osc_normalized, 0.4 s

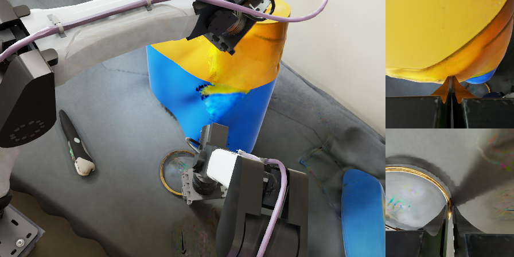R 312 -79 40, 15 -19 -97, -76 -65 1, 6. L 485 63 376, 75 -8 -66, -11 -99 -1, 0. Camera -1 -6 875, 49 2 -87, 54 -80 28

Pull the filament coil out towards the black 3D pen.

[-0.177, 0.501, 0.085, 0.004, -0.016, 0.005, 1.00, 0.000, 0.000, 0.000, 0.000, 0.000, 0.000, 1.00]
